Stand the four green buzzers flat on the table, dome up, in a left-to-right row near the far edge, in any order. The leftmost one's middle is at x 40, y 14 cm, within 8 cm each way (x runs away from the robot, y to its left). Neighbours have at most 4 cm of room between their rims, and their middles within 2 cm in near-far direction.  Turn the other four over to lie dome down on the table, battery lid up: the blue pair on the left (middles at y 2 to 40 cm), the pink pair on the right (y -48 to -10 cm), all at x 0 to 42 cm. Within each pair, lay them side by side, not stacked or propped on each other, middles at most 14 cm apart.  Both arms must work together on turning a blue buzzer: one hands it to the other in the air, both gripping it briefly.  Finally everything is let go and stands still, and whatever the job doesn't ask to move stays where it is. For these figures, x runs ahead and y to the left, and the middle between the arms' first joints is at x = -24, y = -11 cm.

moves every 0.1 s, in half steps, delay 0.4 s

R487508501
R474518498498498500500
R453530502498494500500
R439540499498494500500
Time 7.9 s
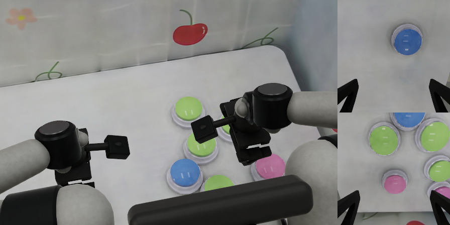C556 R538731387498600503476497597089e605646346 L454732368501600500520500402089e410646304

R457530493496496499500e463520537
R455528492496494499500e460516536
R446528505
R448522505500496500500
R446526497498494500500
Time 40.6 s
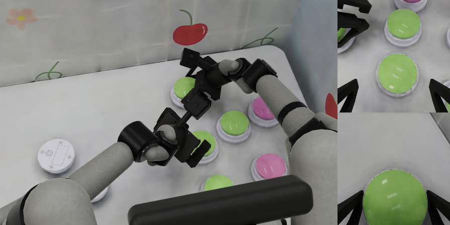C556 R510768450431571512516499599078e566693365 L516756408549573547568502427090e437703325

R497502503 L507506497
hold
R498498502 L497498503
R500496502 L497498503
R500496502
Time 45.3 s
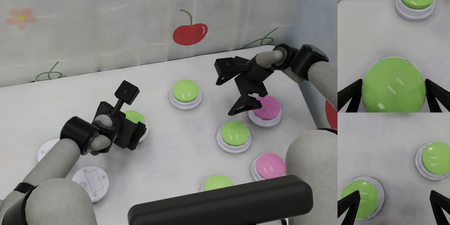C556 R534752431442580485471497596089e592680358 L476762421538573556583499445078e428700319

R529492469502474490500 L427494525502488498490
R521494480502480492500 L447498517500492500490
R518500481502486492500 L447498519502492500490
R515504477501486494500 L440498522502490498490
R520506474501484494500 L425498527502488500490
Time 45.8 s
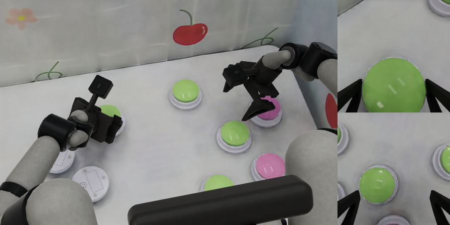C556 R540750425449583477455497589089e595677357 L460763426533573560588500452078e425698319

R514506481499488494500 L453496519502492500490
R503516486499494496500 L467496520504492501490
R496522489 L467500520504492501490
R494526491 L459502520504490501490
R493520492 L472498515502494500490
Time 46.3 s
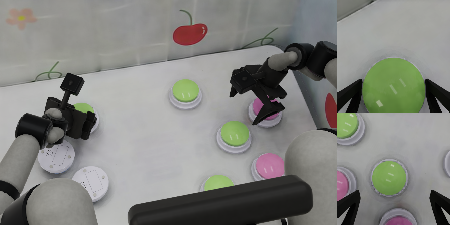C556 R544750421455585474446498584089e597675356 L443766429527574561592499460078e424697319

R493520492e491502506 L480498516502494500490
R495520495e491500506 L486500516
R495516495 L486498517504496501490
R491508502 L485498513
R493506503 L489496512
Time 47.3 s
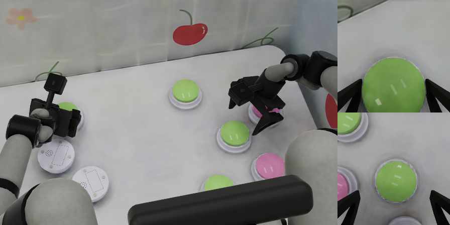C556 R544757418457586471445500583089e595677357 L433770432521574564595499469078e427698323

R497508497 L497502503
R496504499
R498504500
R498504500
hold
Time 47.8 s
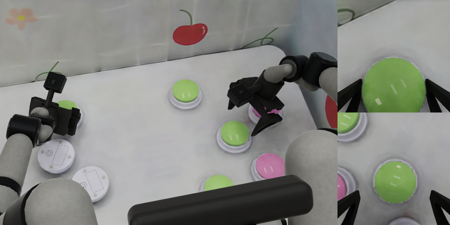C556 R544758418457586472445500583089e595677357 L433770434522573565595500469078e428698324

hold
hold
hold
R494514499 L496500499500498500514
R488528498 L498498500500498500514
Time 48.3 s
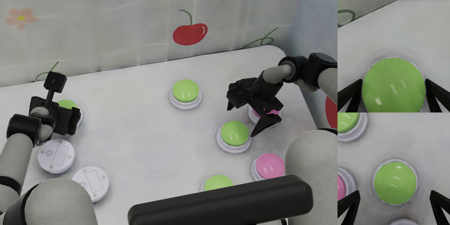C556 R544759418458586472444500583089e594678357 L433770434522573565595500468078e428698324

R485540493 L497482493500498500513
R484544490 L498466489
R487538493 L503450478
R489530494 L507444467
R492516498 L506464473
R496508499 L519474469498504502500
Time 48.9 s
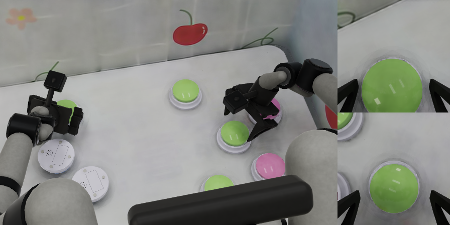C556 R542765418458586472444500583089e592681357 L434768434522573565595499469089e427697323

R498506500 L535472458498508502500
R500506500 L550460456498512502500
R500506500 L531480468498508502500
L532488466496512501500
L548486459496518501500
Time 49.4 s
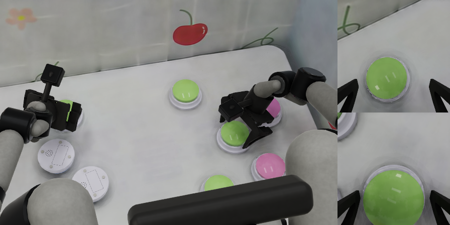C556 R540770417458586472444500583089e590685358 L436755429522572566594501467090e420693316

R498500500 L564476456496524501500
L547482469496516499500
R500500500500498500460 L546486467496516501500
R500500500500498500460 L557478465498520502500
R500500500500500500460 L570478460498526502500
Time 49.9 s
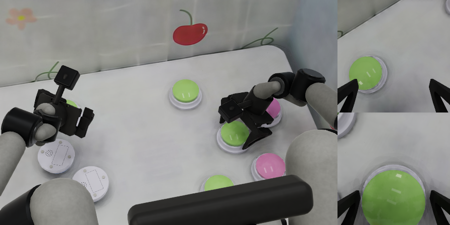C556 R540771417458586472444500583089e589685358 L446748421528573562590503456090e416689311

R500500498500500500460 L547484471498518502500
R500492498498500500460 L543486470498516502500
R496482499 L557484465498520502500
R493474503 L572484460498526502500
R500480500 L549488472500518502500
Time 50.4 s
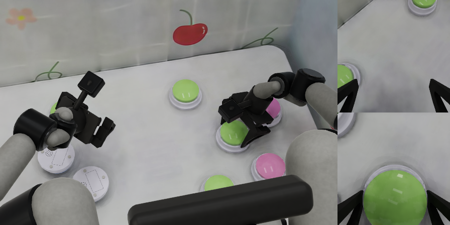C556 R540771417458586472443499582078e589685358 L460744413538574555581502442090e413685309

R492472507500502500490 L547488473498516502500
R479462510500506500490 L557490465497520503500
R470454514500506500490 L574486461498526502500
R479462512 L553488472498518502500
R472464517500510500490 L552488474500518502500
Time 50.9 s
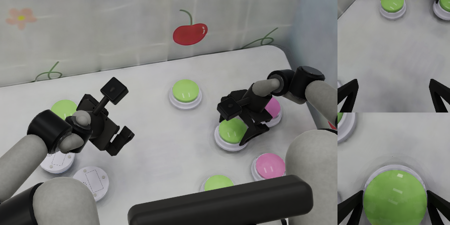C556 R539768417457586472444499583078e590684358 L472741406544576548571503430090e413683310

R459464522498514500490 L562490468500522502500
R443456527500514502490 L576490459496524499500
R454462523502510502490 L552490474498516500500e506486522
R444466521501508504490 L550492478500518502500e507484524
R442472524500514502490 L554494477500520502500
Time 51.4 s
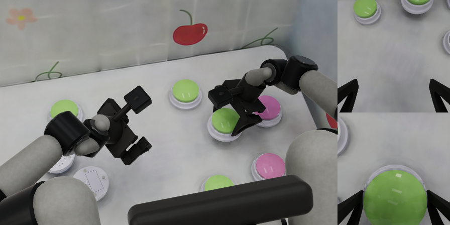C556 R533761420457586474450501587078e591680358 L485739398549578539558504419090e414681312

R428466530502514502490 L563494473500524502500
R442470522502508502490 L546498475498518502500
R442476524501510504490 L541498478498518502500
R439482528500516502490 L544502477498522502500
R430480532502516502490 L558504469498526502500
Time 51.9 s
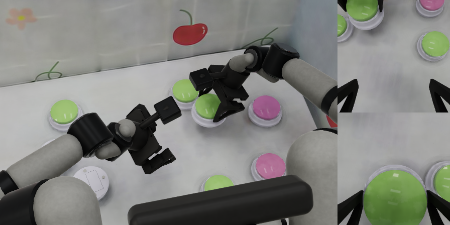C556 R522754426454587480461501592078e587679362 L499738391554579530543504410090e416680317

R450482522502508500490 L536500483500516502500e511488523
R454490525502510500490 L536502483498518500500e513486525
R448498534500518498490 L543508481498526502500
R451498530502518500490 L541510478498524502500
R437498527503516503490 L545510479500528500500
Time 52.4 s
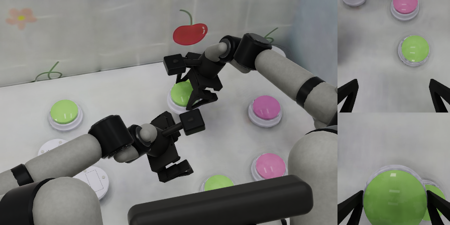C556 R507749432450585484471500596078e578680366 L510739386556581518527503404090e420680322

R440510534502522500490 L543520481499534504500
R447526530500526500490 L538530477497538505500
R449530520502524502490 L534526485498540502500
R462534516502524502490 L522528490498530502500
R476544509498524500490 L519530490498522502500
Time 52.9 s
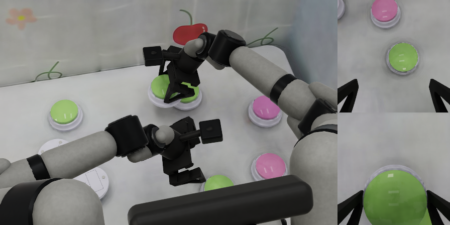C556 R495751438450586492485500599078e568683369 L518743382557582506506502400090e424679329

R485542505498526500490 L517528487498514500500
R485534505500526500490 L514526491
R489518502500514502490 L510514492
R491516502500514502490 L511516486
R497520505500520500490 L513518488
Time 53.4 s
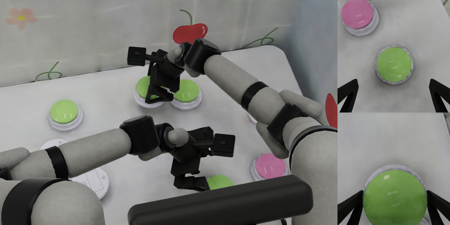C556 R486760443449586504507500600078e556687369 L524751380554583490481501402090e430679335

R497516503500516500490 L511516488
R493516496500510502490 L511512488
R498512502500510502490 L510512492
R498512502498508502490 L508514491
R496510499 L508510490
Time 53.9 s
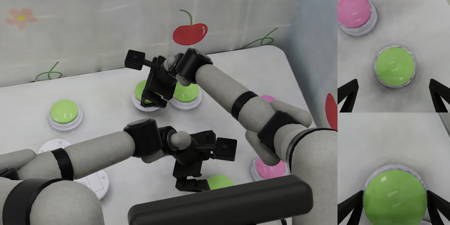C556 R485766445451586513523499597078e552691368 L525755380554584489480501402090e431681336

R496506501 L510506492
R495506503 L510506492
R497508503 L508508491
R497508503 L508508491
R497502503 L508506493
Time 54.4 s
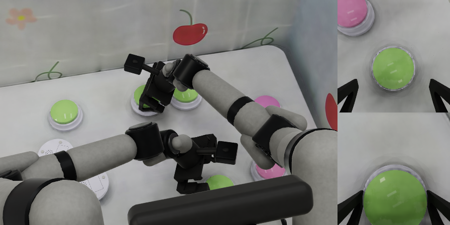C556 R484769444451586514528500596078e550693367 L525757380554584489479500402090e432683336

R497498503 L508502493
R500498502 L508500493
R499496504 L508500493
L508500493
L505502495
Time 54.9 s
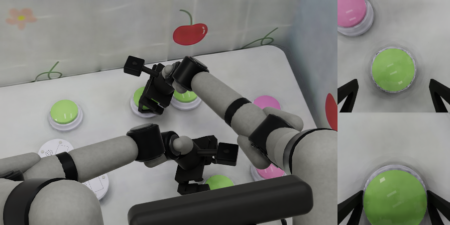C556 R484771444451586514528501596078e549693367 L526758379554584489479500402090e433683336

hold
hold
hold
hold
R500500500500502500514 L508514500
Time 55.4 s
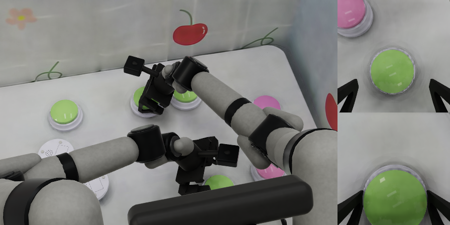C556 R484771444451586514528500596078e549693367 L526759379554583489479500402090e433684336

R500500500500502500513 L516526501
R505484497500500500512 L516538499
R509468496 L517540497
R524464493 L515538499
R544466493 L513534497
R555468491497504495500 L508522500
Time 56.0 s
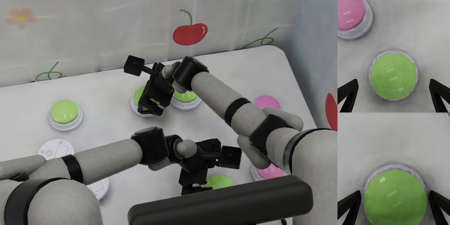C556 R484770445450586515529500596088e550693367 L528762379554583489479500402090e435686336

R557472492495504493500 L504516499
R558480488494504489500 L502508502
R558482488492506488500 L500504502
R556484485492506488500 L498502502502500502460
R558486486492506488500 L498502502502500502460
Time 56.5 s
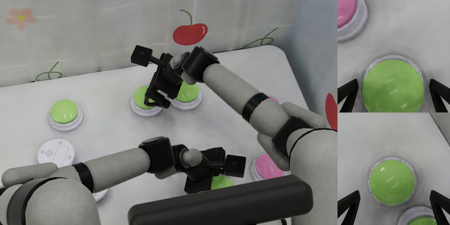C556 R490760444451586517530499595089e560692366 L531770378554583488479500402090e439691336

R561488484490504488500 L495486505500500502460
R560490486490506488500 L492472507500500500460
R560490486492506488500 L473460521500494500460
R554492485492506490500 L454454535500488502490
R536498485493504492500 L454472533499490504490
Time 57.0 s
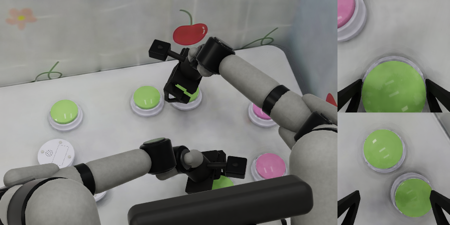C556 R504755443460590516535499594089e569688366 L532770378554583489479500402078e439691336

R532498486493502494500 L456476536500490502490
R532498484493502494500 L450474534498486500490
R541496488491504492500 L446466544500482500490
R543498489492504490500 L436472550500480502490
R540498486493504492500 L439474548500482502490
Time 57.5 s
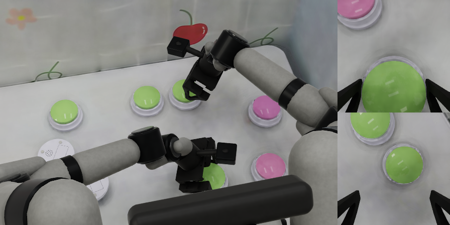C556 R516752442469594515540499592089e575684366 L525763383554584492484501401078e435686336

R542498484493506492500 L439474548500482502490
R542500484491506492500 L437476548500482500490
R540500486491504492500 L436476550500482500490
R540498486491504492500 L435480547500482502490
R544498487491504492500 L437480548500482502490
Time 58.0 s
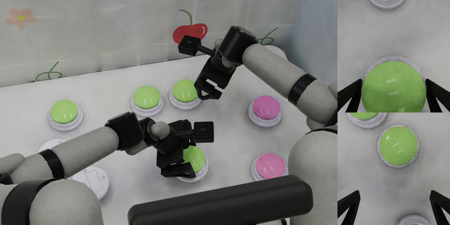C556 R525750441475596513543499590089e579681366 L513758393556583499499500400078e429682333

R544500487493504492500 L437482548500482500490
R544500487493506492500 L436482550500482500490
R544502485491506492500 L437486548498482500490
R540500484491504492500 L439486546498482500490
R542498486491506492500 L441486549498482500490
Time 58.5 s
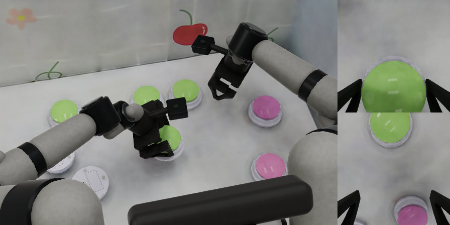C556 R535749440482598510546499589089e582677365 L499753404555583509514501401078e426679332

R548502488492506490500 L441490549498482500490
R550502488494506491500 L441492549500482500490
R548502488494506491500 L447490548500484498490
R548502488494506491500 L451496549500484498490
R547502490494506491500 L449504548498484498490
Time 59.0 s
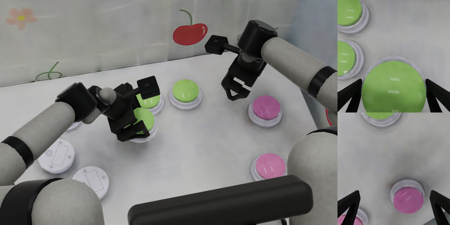C556 R544748439488599507550500587089e585674365 L483752416552584517531500405078e425678332

R552504488492508490500 L451508547498484498490
R552508488494506491500 L457520546500484498490
R547510490495504493500 L465532542500484498490
R543512489495504495500 L474538533498486498490
R531512490497502497500 L490520518498492498490
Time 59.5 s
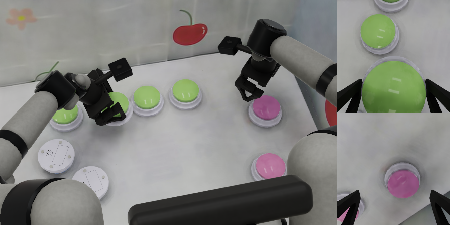C556 R553748437494600504553499585089e587671364 L467753429548584525545501411078e427679334

R516520491 L503516513501496496490
R506530493 L503522513500494498490
R504534491 L502528511500494498490
R505526497 L498526508500494498490
R500516500 L498514510
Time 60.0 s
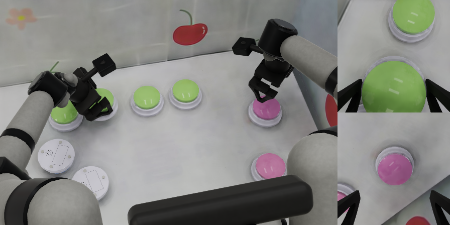C556 R561749437498600503555498583089e589670363 L459761437545584531556501417078e433683339

R504514499 L500508508
R504516499 L502506509
R505516497 L501506506
R503514497 L499506506
R502514498 L499506506
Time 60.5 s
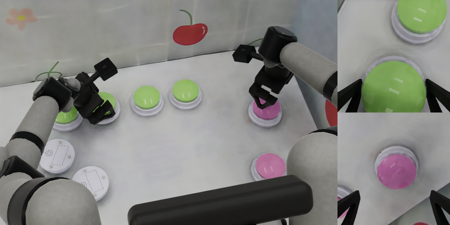C556 R562754436498600502556499583089e588672363 L459767438544584532558500419078e437686341

R504514499 L499506506
R504512499 L501504504
R505508497
R502504498 L501496504
R502504498 L499494504
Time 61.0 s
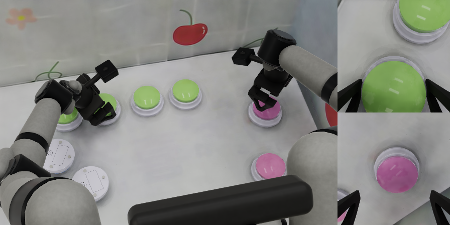C556 R562757436498600502555499583089e588674363 L459770439544584532559501419078e439687342

R502504498 L499494504
R502504498 L498496502
R504502499
hold
hold
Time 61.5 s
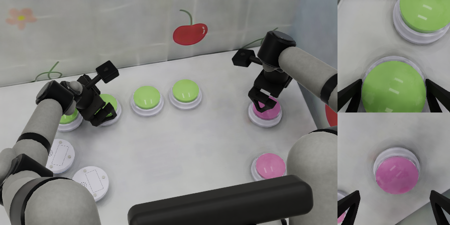C556 R562758436499600502556499583089e587674363 L459770439544583533559501419078e440687343

R503518503 L500498500500500500514
R504532509498502498500 L500498500500500500513
R501546504 L502498500500500500512
R489546502
R490540500
R494536499
R496524499 L497488495
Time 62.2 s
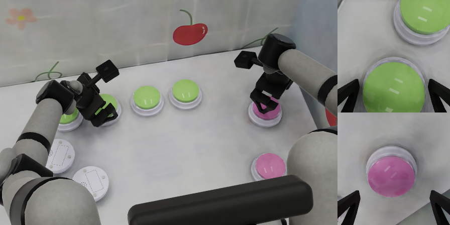C556 R564763437501600501557499582089e585677364 L460770439544583533559501419089e440687343

R496516499 L493474492
R496506501 L489470483
R498502502 L486464481
R498500502500498500460 L489464475503498497500
R498500500500500500460 L490468471506498489500
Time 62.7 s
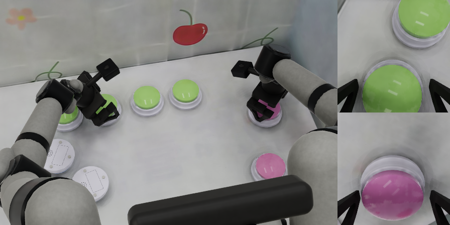C556 R563771437500600501556499583089e581681364 L461768439546583533558500419089e438687342

R496488499500500500460 L489476465508498479500
R494474499500500500460 L493486456511500470500
R470456496494500507460 L497486456511498466500
R455446490491502514490 L496482460511498468500
R437446491488502520490 L502486464510500471500
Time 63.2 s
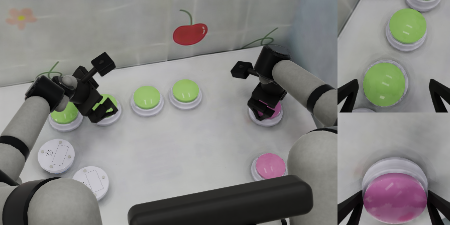C556 R563771438500600501556499583078e581681364 L461757434552578536558499419089e429684334

R431456489485502523490 L501488467510500473500
R435466486485502521490 L502490470507502477500
R428470485485502523490 L502490470509502477500
R425466486484504525490 L506486471509500475500
R426466490485504523490 L504490470507500477500
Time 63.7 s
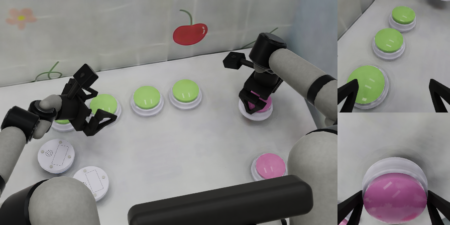C556 R554762436491600496556509582078e581678365 L462751425571556543557491418089e421688321

R429468489485504523490 L506490471507502477500
R425470486482504525490 L506484473509502475500
R428470485483502523490 L505486475509502477500
R426468484485502523490 L505486475507502477500
R421466485484504525490 L505482475507500475500
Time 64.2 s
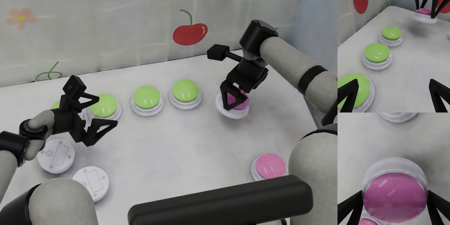C556 R539756433473595484555529579078e577676368 L464747419581536547554486417089e419692314

R427468487485504523490 L505482477509500477500
R428468485483502523490 L507482477509502477500
R424464484482502525490 L506478481509502475500
R427462487485502523490 L507476485509502477500
R425462486485502523490 L506478493508500483500
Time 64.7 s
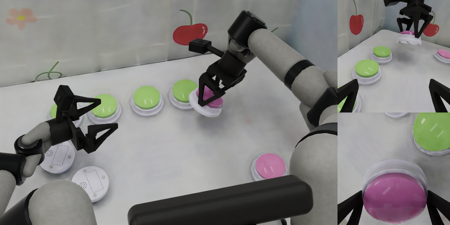C556 R522750430455586474550548573078e571676370 L466741414587513548550482415089e419696309

R426462484484502525490 L507474497505500485500
R428462485484502525490 L504472501505502487500
R428460483482502525490 L502478502503502495500
R430458481482502525490 L502484502
R430454483485502523490 L501486504
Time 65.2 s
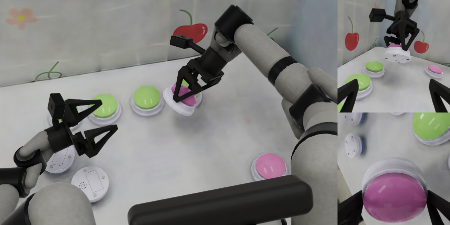C556 R506744427440573466541564565078e564677372 L466736410588495548546480414089e421700305

R432450483484502525490 L499488504
R432450482482502525490 L497488505
R438450483482502525490e472486506 L499486506
R441446479482502525490e478484506 L499488506
R448440485487500524490 L499490506
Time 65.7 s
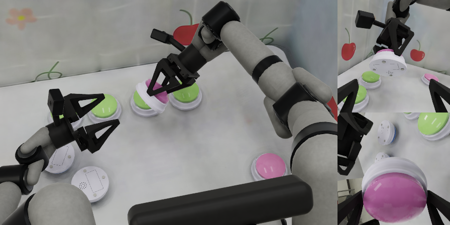C556 R490736424427556460529578556078e557677373 L468731411588489546544480412089e421700305

R453444488488500520490 L497490505
R469462491491500512490 L497494505
R479460492491500514490 L497494505
R483456492488502518490 L499494504
R481456492488502520490 L499494504
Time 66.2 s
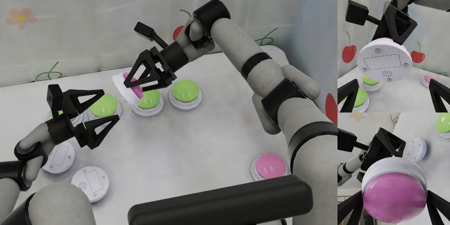C556 R477725421418535456514589544078e552676374 L468728412588489546544480412089e420699305

R486466491490500516490 L497494503
R488474489491500512490e500490502 L497496503
R490476492494498511490e499484504 L497498503
R496484499497500505490 L499498504
R496482501497500505490 L499496504
